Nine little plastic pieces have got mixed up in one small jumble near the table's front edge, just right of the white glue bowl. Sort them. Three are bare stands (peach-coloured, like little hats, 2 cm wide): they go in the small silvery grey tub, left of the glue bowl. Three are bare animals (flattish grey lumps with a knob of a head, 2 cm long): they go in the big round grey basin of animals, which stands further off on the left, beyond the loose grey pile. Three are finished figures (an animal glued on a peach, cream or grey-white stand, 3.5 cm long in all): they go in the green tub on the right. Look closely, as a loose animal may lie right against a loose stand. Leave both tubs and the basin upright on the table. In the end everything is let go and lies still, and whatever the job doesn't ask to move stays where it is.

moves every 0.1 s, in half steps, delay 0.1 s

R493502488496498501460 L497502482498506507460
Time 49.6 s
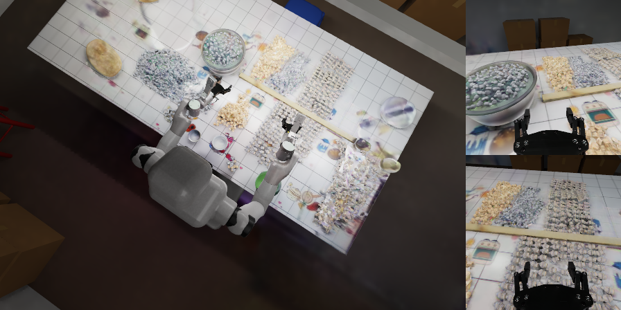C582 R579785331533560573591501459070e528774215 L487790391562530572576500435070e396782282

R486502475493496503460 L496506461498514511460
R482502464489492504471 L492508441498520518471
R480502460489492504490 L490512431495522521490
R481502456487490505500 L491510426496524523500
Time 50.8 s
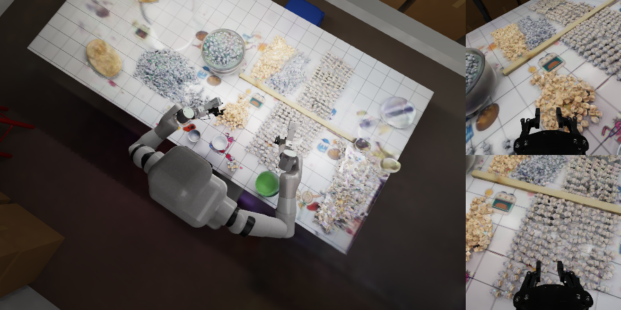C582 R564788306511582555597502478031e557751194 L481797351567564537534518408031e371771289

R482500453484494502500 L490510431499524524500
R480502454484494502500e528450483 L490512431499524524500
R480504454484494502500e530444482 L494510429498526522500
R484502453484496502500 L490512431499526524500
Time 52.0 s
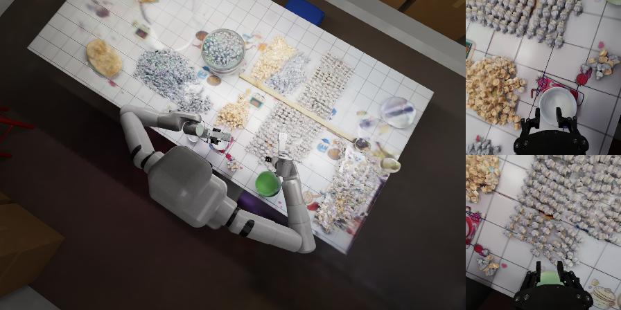C582 R549791279498597525599506485031e568727186 L476805309541591503479513403031e375742327

R478506455486494501500e512458498 L482520443505530530500e612424568
R485502461486496501500 L492514452505526524500
R486500469488496502500 L497512458503522518500
R487502473490494502500 L496512463502516516500e577472517
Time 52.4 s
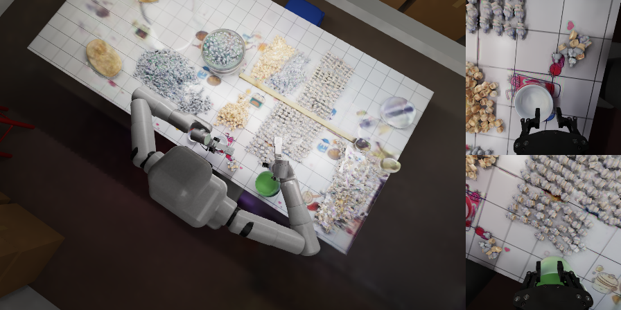C582 R545793270495599515599507488031e569722186 L472809296522598498459507409031e394729339

R493500483496496500500 L499508481504508509500e552470512
R493500488496498500500e505476502 L501504487502508506500
R492502486494498502500e506472504 L498506484500508506500
R498498490 L497506482499508509500e545474504
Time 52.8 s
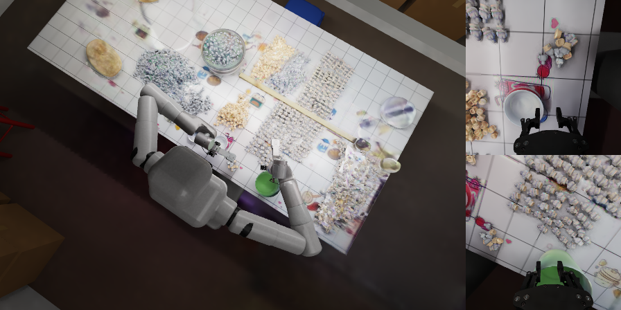C582 R542794266493599509599508490031e570720186 L472811291515599498453505412031e405725342

R500496494497498499500 L499506486500506506500e547462505
R494500490 L502504493504506505500
R495500491496498500500 L498504490502506506500
R494502490e504480505 L498504488500506504500e537470501
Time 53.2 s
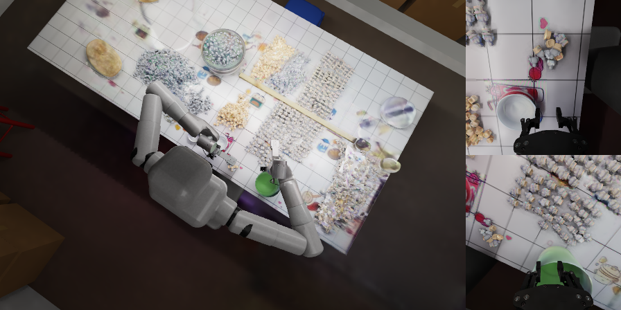C582 R542794264493600507599507491031e570717186 L471812288510599497449502414031e413721342

R493502492498498501500e504476505 L498504488500506504500e540460499
R502496499 L500502500503504503500
R503494503
hold
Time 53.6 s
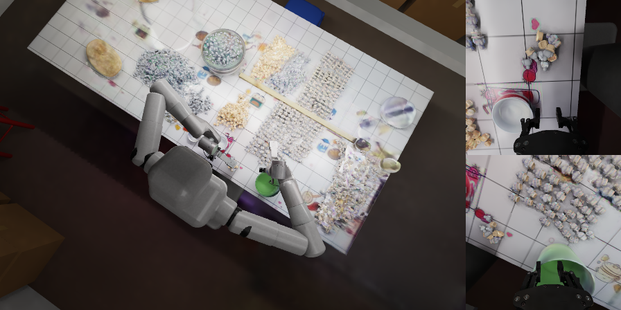C582 R541794263493600505599508492031e571715187 L471813286507600496446501416031e418716342

hold
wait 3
L525504497501512502500
L547506495503526501500
L562506493504532500500e586462479
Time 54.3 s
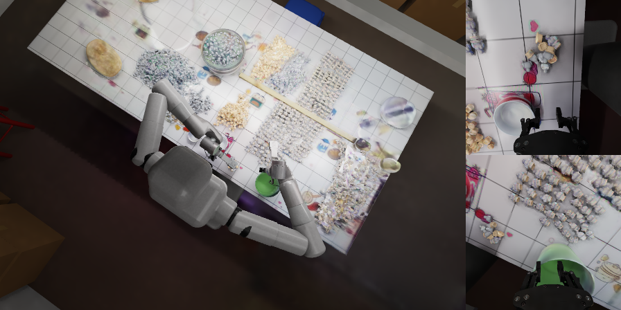C582 R541794263493600505599508491031e571715186 L473813286506600496441501419031e422715341

L562506493503530503500e594444470
L538502504504518500500
L534502504504516500500
L533506496503520503500e557456469
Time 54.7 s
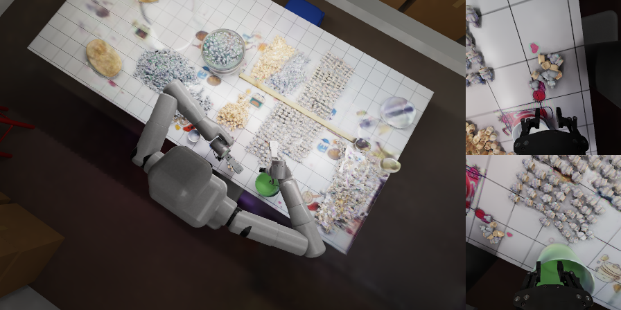C582 R541794263493600505599508491031e571715186 L483814284505600497428501431031e436709337

L540504497504520500500e560454466
L522502507504512500500
L516502502503508501500
L517502500502508499500
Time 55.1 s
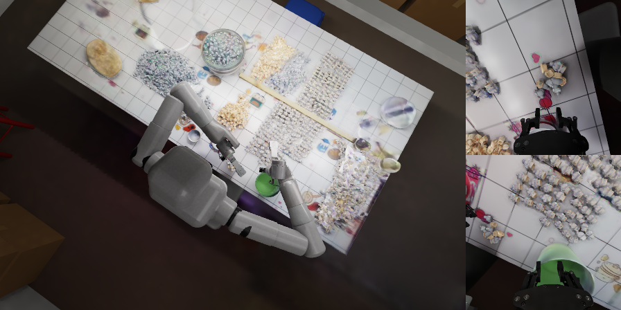C582 R541794263493600505599508491031e571715186 L489815284504600498421502439031e445703332

L520502496502510499500
L516502498501508502500
L514502499501508502500
L515502501502508499500
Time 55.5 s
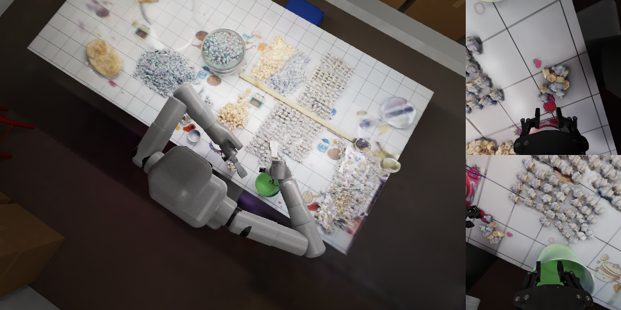C582 R541794263493600505599508491031e571715186 L492815283503600498417502444031e448702329

L515502501502508499500
L511502500
L504500500
hold
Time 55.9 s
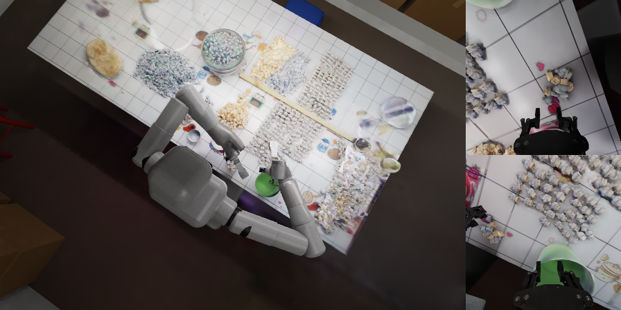C582 R541794263493600505599508491031e571715186 L495816283503600499415502447031e450701328

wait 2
L499506498
L499512498
L499512496
L499514496
L499516498e496526506
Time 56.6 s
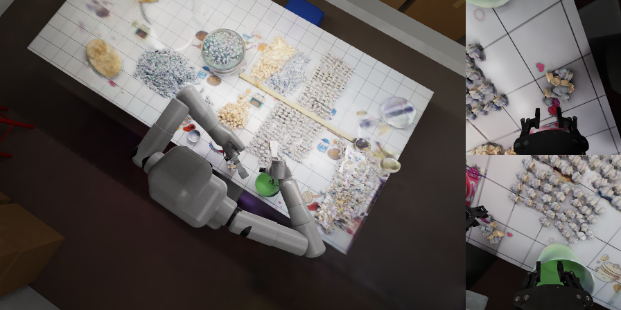C582 R541794263493600505599508491031e571715186 L495817283503600499415503448031e451702327

L499514498e495528508
L498512494
L500514496
L499512498
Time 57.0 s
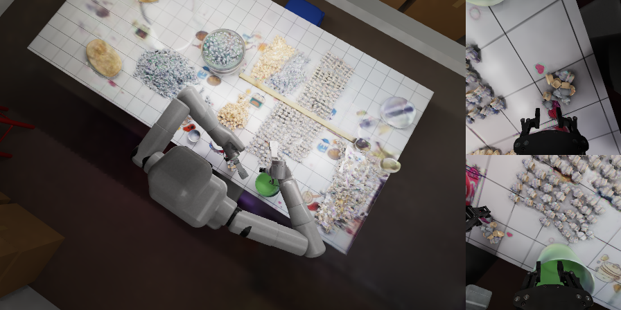C582 R541794263493600505599508491031e571715186 L495820283503600499415503448031e451706328

L499514498
L499516498
L499514498e495522504
L499514498e493524505
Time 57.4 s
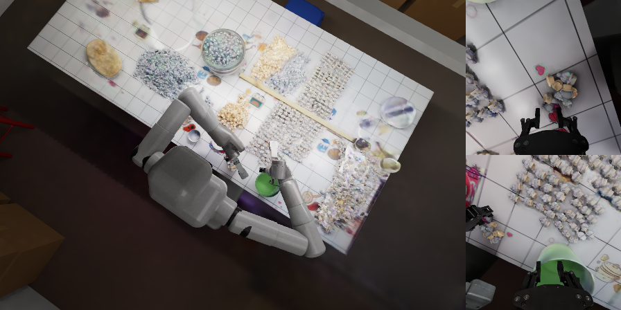C582 R541794263493600505599508491031e571715186 L495822283503600500415503448031e451708328

L499514496
L499512496
L499512498
L499514498
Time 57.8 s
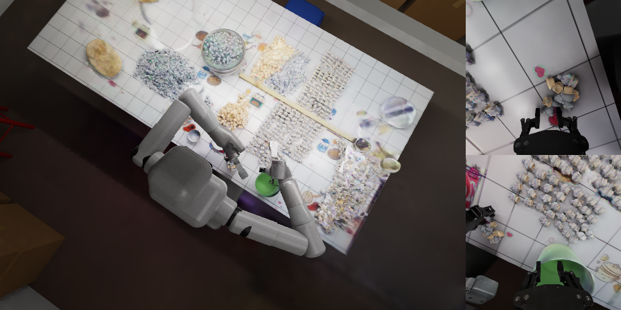C582 R541794263493600505599508491031e571715186 L495825283503600499415502447031e451711328

L499510498
L499504498
L500500500
hold
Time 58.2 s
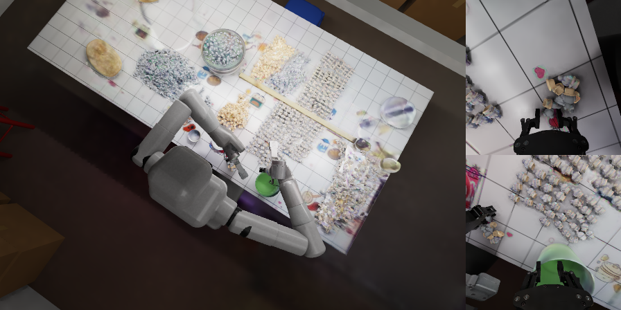C582 R541794263493600505599508491031e571715186 L495826283503600499415502448031e451712328

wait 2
L500500500500500500469
L500500500500500500469
L500500500500500500481
L500500500500500500481
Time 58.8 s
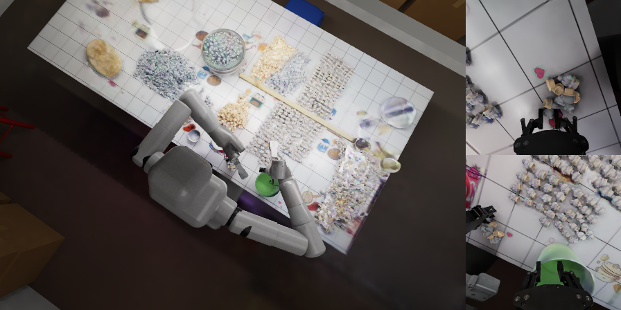C582 R541794263493600505599508491031e571715186 L495826283503600499415502448020e451711328

L500500500500500500481
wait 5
R500500500500500500510 L500472504499498498490
R500500500500500500510 L498444511499496496490
R500500500500500500507 L500438534499490492490
L499446552499484487490
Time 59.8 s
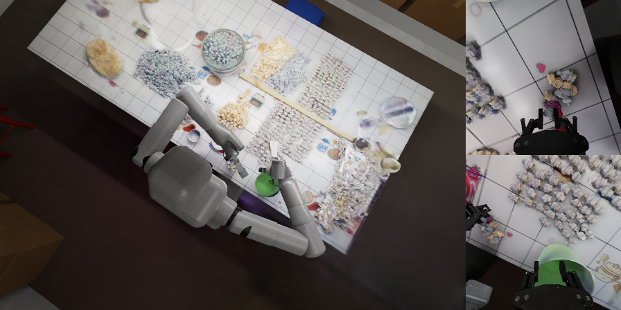C582 R541794263493600505599508491039e571714186 L495819284505600499416503446020e447708331

Re504484505 L496456557499480487490
Re505482507 L496468562500480489490
R506496504 L496478568500480489490
L496484572500480489490
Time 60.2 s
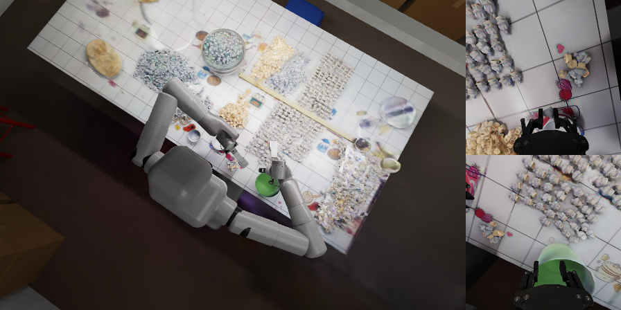C582 R541794263493600505599508491040e571713187 L494812296513599500425510435020e435703337

R499502496 L492486574500478489490e444478515
R499502498 L492486574500478489490e445480513
L492486574502478489490
Re503484507 L494488573502478489490
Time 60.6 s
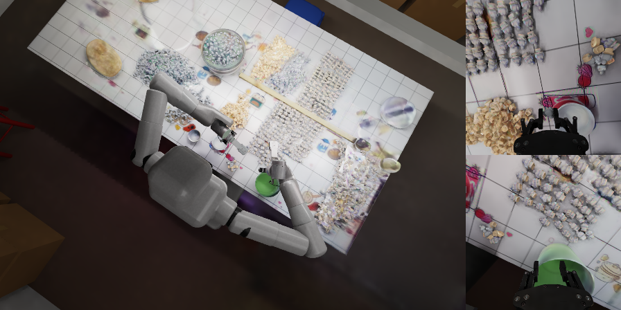C582 R541794263493600505599508492040e571712187 L494809311521598502436515424020e423700340

Re503484507 L493488571500478489490
R504496505 L494488573500478489490
L494486578500478489490
R497502497 L494486578502478489490
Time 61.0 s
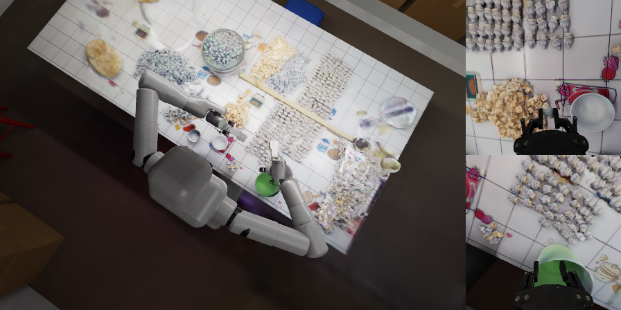C582 R541794263493600506599507491040e571711187 L493807325528596506450520416020e412700342

L495486575502478489490
L494488573500478489490
L494488578500478489490
Re502486506 L493486576500478489490e455518500
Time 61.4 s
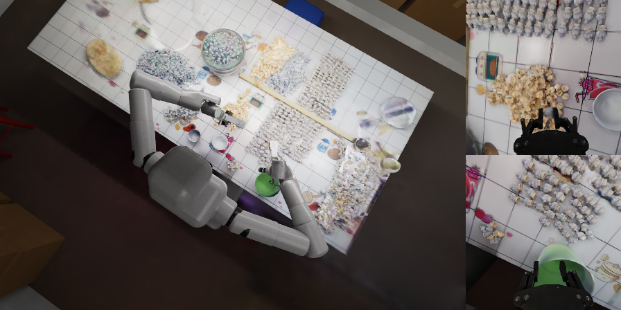C582 R541794263493600505599508491040e571710188 L492804339534593511464523410020e404701342

Re502484506 L493486576500478489490e457520500
R503496503 L494490573499478487490
L493490571500478489490
R499502498 L493488571500478489490
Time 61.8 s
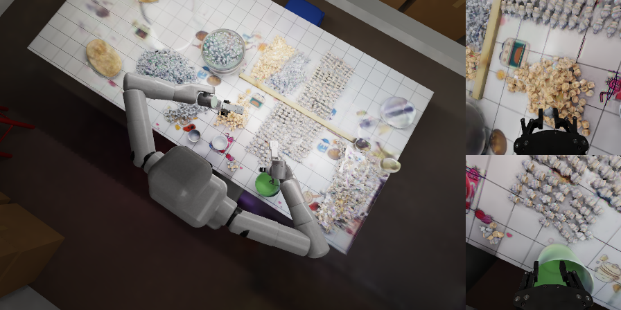C582 R541794263493600506599507491040e572709188 L491802354539590516480526405020e396703342

L497488574499480487490
L494488573500480489490
L492490574500478489490
Re502486506 L494488573502478489490
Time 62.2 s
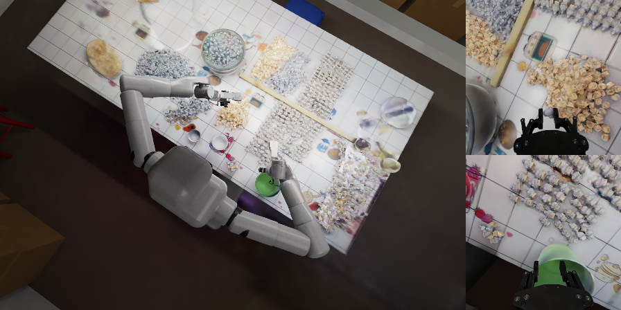C582 R541794263493600505599508492040e572708188 L490799369544587522496527404020e393705342

Re502484506 L492490574500478489490
R478498498500500500500 L493488571500480489490e489520498
R451500489500502504500 L493488576500480489490e491522499
R433504481498500507500 L493490571498480488490
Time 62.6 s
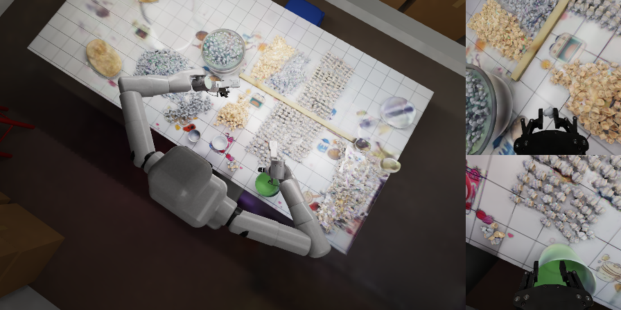C582 R538794263493600506599508490040e572707189 L489796384547583530512527405020e391707341

R436510490499498509500 L493490571499480487490
R434516502498496511500 L492490574500480489490
R438518505498496511500 L494492573501480491490
R441524508498498505500 L496492572500480489490
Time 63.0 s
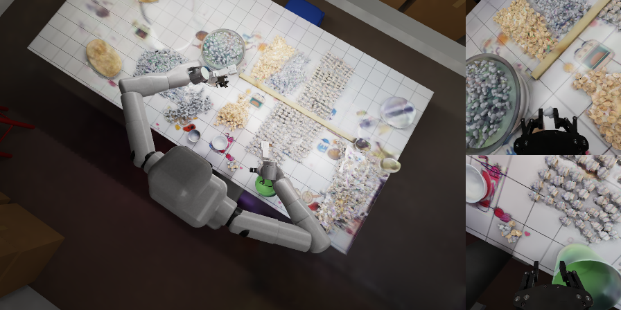C582 R526795263487599506599514491040e573708194 L487794398549580536527525407020e391710341

R442532512498502501500 L496494572500480489490
R442534512497502499500 L493494571500480489490
R445538508494506496500 L495494571500480489490
R449542507493508494500 L494496573501480491490
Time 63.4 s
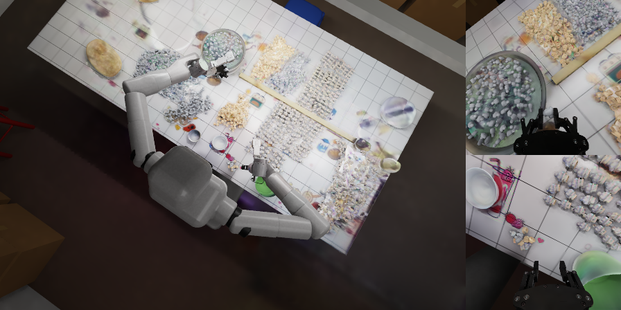C582 R516800267487599507598514487040e574712206 L486792413549576543542523412020e395713342

R451542506493508492500 L495498571501480491490e529528502
R455542511493508492500e486518596 L495498571501480491490e530532501
R459544520495508493500e480518593 L493502569500478489490
R467540521497506493500 L493502565501480491490
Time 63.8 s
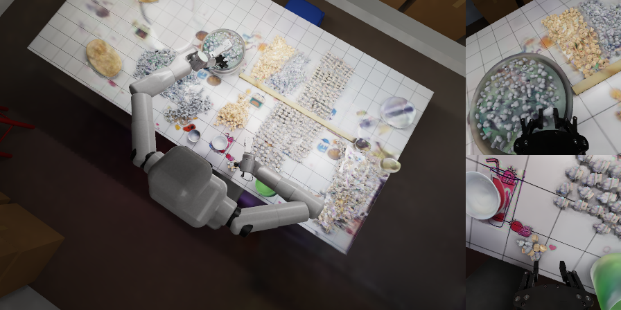C582 R506808271492600504597509479040e573717223 L485791428547572551556520419020e400717343

R481528512498502494500 L496504540502488493490
R486524508496502495500 L499510530502490495490
R491524510498502494500 L498516529500488496490
R489524511498502494500 L500516528500488496490
